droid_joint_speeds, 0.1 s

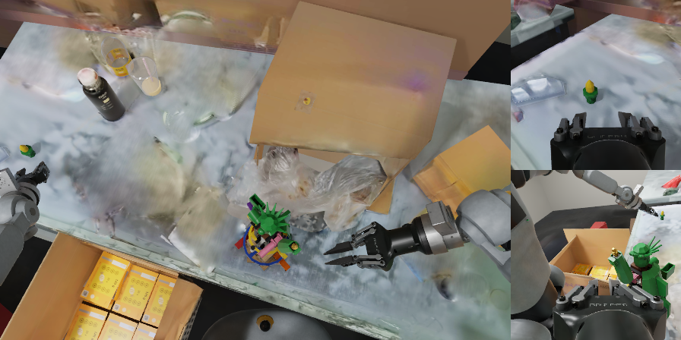R joints 8 1 -52 124 65 -20 -63, 255 -116 343, -12 87 -48, 98 1 -22, 17. L joints -11 -15 90 -71 -112 2 -13, 583 661 75, 68 29 -67, 37 -93 -3, 52. Camera 151 36 1158, 34 -1 -94, -4 -100 0

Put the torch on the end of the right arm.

[0.00, 0.00, 0.00, 0.00, 0.00, 0.00, 0.00, 0.82, 0.06, -0.14, -0.02, 0.24, -0.18, 0.04, 0.03, 0.49]
